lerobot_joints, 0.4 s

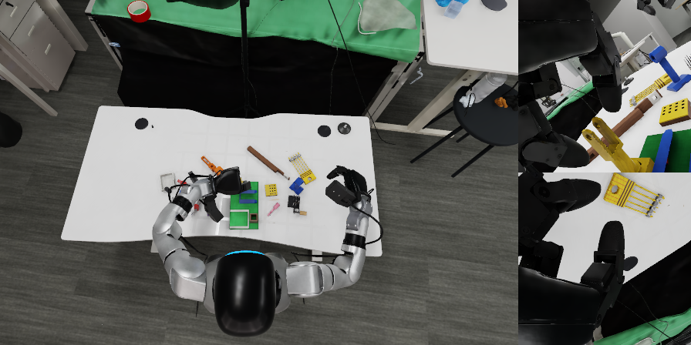R joints -4 -49 -14 10 -6 3 23, 310 -278 154, 22 58 -78, 98 -12 18, 26, tips 4 70 133, 2 104 128, -42 45 65. L joints -48 38 -57 28 76 -31 41, 336 45 101, 55 -17 -82, 14 98 -12, 43, tips 12 -58 128, 11 -110 133, -36 -43 60. Camera -3 -33 1091, 36 0 -93, -2 -100 0
{"right_j1.pos": -3.9, "right_j2.pos": -49.0, "right_j3.pos": -13.5, "right_j4.pos": 10.1, "right_j5.pos": -5.6, "right_j6.pos": 2.8, "right_j7.pos": 23.1, "right_grip.pos": 26, "right_thumb_x.pos": 4.0, "right_thumb_y.pos": 69.8, "right_thumb_z.pos": 132.7, "right_index_x.pos": 1.9, "right_index_y.pos": 103.5, "right_index_z.pos": 128.4, "right_middle_x.pos": -42.4, "right_middle_y.pos": 45.3, "right_middle_z.pos": 64.6, "left_j1.pos": -48.0, "left_j2.pos": 38.1, "left_j3.pos": -57.2, "left_j4.pos": 28.3, "left_j5.pos": 76.3, "left_j6.pos": -30.6, "left_j7.pos": 40.8, "left_grip.pos": 45, "left_thumb_x.pos": 11.9, "left_thumb_y.pos": -58.3, "left_thumb_z.pos": 127.9, "left_index_x.pos": 10.8, "left_index_y.pos": -110.1, "left_index_z.pos": 133.3, "left_middle_x.pos": -36.3, "left_middle_y.pos": -42.7, "left_middle_z.pos": 60.5}

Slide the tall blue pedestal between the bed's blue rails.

{"right_j1.pos": -6.2, "right_j2.pos": -40.4, "right_j3.pos": -5.1, "right_j4.pos": 14.4, "right_j5.pos": -13.1, "right_j6.pos": 0.4, "right_j7.pos": 12.8, "right_grip.pos": 22, "right_thumb_x.pos": 4.0, "right_thumb_y.pos": 69.8, "right_thumb_z.pos": 132.7, "right_index_x.pos": 1.9, "right_index_y.pos": 103.5, "right_index_z.pos": 128.4, "right_middle_x.pos": -42.4, "right_middle_y.pos": 45.3, "right_middle_z.pos": 64.5, "left_j1.pos": -48.0, "left_j2.pos": 38.1, "left_j3.pos": -57.2, "left_j4.pos": 28.3, "left_j5.pos": 76.3, "left_j6.pos": -30.6, "left_j7.pos": 40.8, "left_grip.pos": 51, "left_thumb_x.pos": 12.1, "left_thumb_y.pos": -59.2, "left_thumb_z.pos": 127.8, "left_index_x.pos": 10.9, "left_index_y.pos": -109.7, "left_index_z.pos": 133.3, "left_middle_x.pos": -36.3, "left_middle_y.pos": -42.7, "left_middle_z.pos": 60.5}
